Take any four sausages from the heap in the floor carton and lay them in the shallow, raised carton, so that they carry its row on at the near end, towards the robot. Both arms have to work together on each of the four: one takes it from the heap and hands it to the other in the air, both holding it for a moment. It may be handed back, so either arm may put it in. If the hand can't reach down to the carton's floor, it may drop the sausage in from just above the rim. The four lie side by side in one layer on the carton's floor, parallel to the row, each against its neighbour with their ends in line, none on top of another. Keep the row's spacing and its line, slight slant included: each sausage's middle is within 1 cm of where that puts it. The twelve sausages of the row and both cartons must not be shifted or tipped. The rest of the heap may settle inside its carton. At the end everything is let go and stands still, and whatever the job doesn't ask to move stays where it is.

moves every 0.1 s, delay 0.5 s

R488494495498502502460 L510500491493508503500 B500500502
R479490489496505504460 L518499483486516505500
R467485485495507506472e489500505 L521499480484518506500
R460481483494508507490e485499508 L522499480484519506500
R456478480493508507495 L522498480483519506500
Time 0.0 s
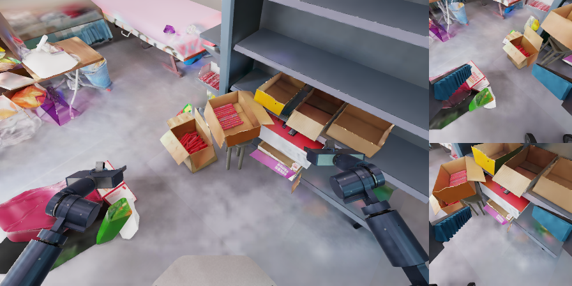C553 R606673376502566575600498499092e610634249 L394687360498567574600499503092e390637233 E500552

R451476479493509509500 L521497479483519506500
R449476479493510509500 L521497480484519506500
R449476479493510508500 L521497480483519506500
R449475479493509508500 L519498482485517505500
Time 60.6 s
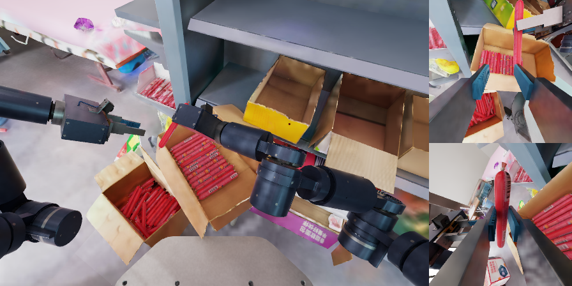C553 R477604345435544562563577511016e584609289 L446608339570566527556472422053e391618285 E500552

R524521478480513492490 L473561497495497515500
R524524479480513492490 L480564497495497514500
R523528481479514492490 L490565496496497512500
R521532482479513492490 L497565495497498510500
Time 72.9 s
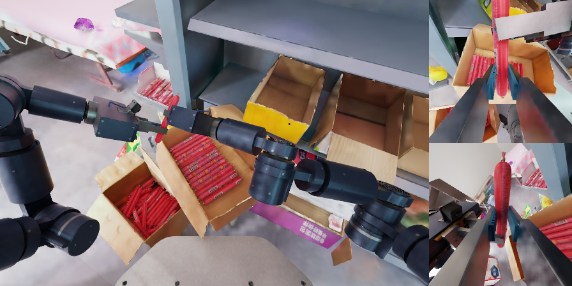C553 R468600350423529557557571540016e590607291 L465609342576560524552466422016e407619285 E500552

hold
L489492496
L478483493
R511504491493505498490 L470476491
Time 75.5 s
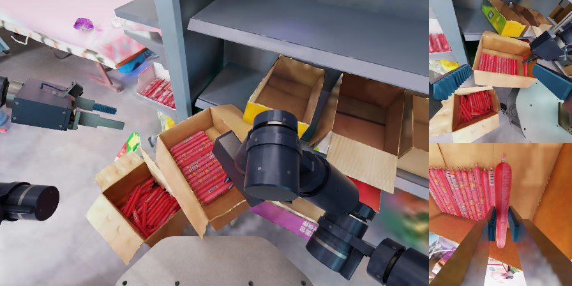C553 R510635314486597518556523420016e567607284 L443590335576560525552467421092e382608293 E500552

R502509499497500498490
R504518498493501496490
R504519498492502495490
R503517499493502496490e505492509
R502514499495501497490e507492510
R503511500496501497490
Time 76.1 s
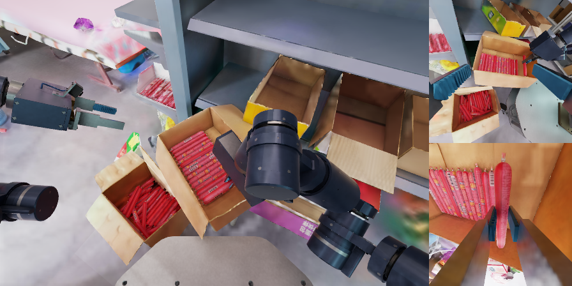C553 R510635314486597518556522420016e568606285 L443590335576560525552467421092e381608293 E500552

R501505500498500498514
R500501500500500500511
hold
hold
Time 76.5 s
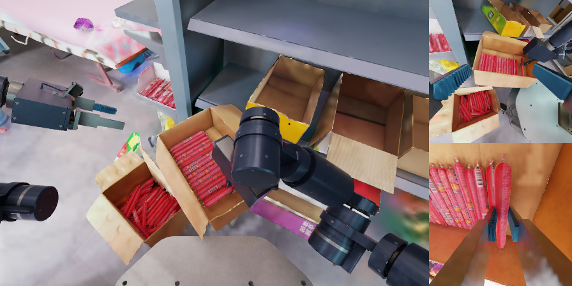C553 R511643313493600507555510417016e569605287 L443590335576560525552467421092e381608293 E500552

hold
hold
R497501505499500499518
R494503510497500498518
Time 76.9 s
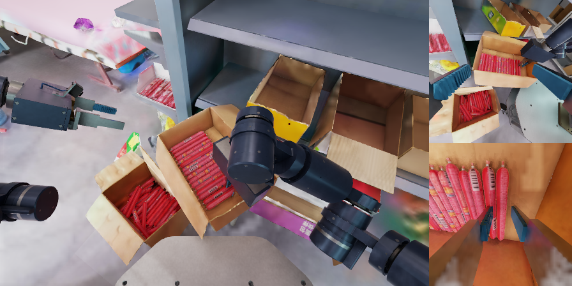C553 R511644313494600505555508417027e569604288 L443590335576560525552467421092e381608293 E500552

R493502512497500498524
R493502512497501498519e494483509
R493502510498501499506e495484508
R494501509498500499500
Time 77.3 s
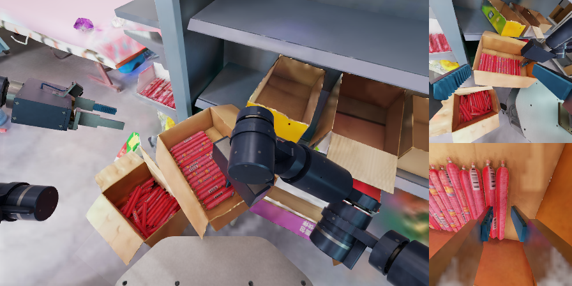C553 R511645314495600505555507417040e569602288 L443590335576560525552467421092e381608293 E500552

R497500505
hold
R498489499502500501500
R496478498504500501500
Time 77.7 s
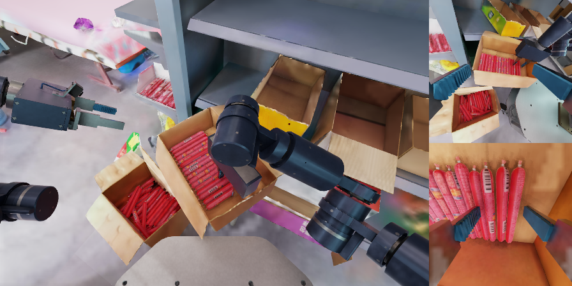C553 R509646318497600501554502416064e566598290 L443590335576560525552467421092e381608293 E500552

R495470493512499504482
R495466489520499507482
R497472488521498507493
R498478489519498506500
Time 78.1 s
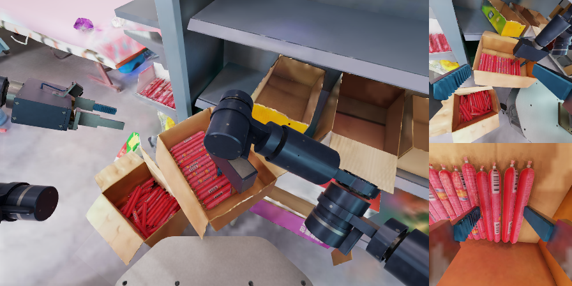C553 R508646320498600500554501416065e565595291 L443590335576560525552467421092e381608293 E500552

R500489494510500503500
R500498498
hold
hold
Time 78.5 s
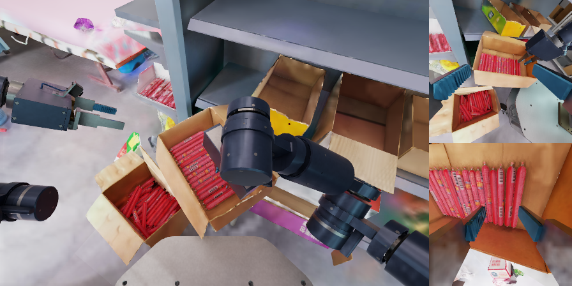C553 R505632317491597520555522419048e566597291 L443590335576560525552467421092e381608293 E500552

hold
hold
hold
hold
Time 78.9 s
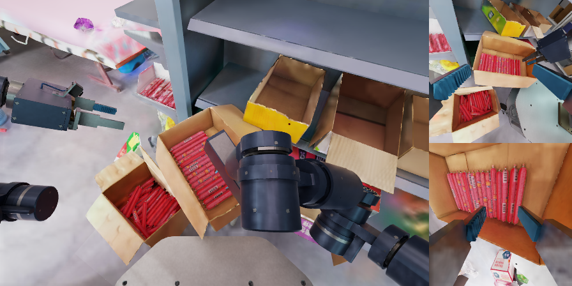C553 R505628315487594533554534423047e567600289 L443590335576560525552467421092e381608293 E500552

hold
hold
hold
hold
